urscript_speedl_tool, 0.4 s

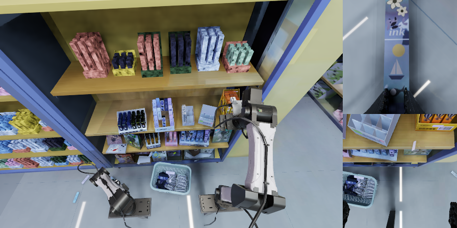R 262 565 388, 0 89 47, 100 0 2, 94. L -455 1305 267, -41 84 35, 66 1 75, 15. Camera 1325, -2 78 63, 100 3 0

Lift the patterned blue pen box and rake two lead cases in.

speedl(in_tool([0.000, 0.000, 0.000, 0.00, 0.00, 0.00]), a=5) # right
rq_move(0) # right
speedl(in_tool([0.137, -0.052, -0.098, 0.03, -0.07, -0.07]), a=5) # left
rq_move(255) # left
